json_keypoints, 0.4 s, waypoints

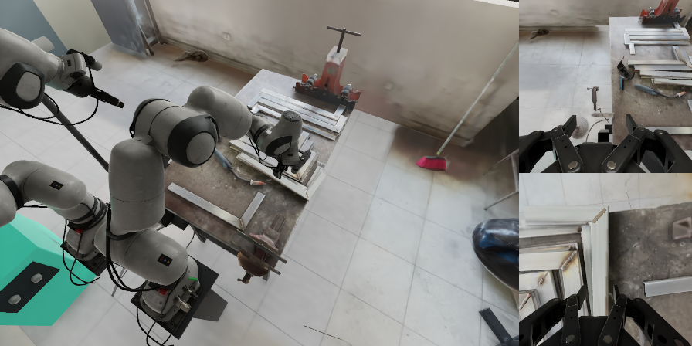R 585 -355 77, -2 1 -100, -99 14 2, 55. L 351 266 411, 50 -1 -86, 0 -100 0, 89. Camera 1 -559 971, 49 28 -83, 49 -87 0
{"right": {"points": [587.2, -355.5, 197.5, 621.9, -359.9, 76.8, 548.1, -349.5, 78.2]}, "left": {"points": [290.0, 266.6, 514.6, 350.4, 211.3, 411.2, 350.8, 320.5, 410.8]}}

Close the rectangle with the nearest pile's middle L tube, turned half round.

{"right": {"points": [582.7, -353.0, 146.7, 619.3, -358.5, 26.6, 545.2, -348.6, 26.8]}}
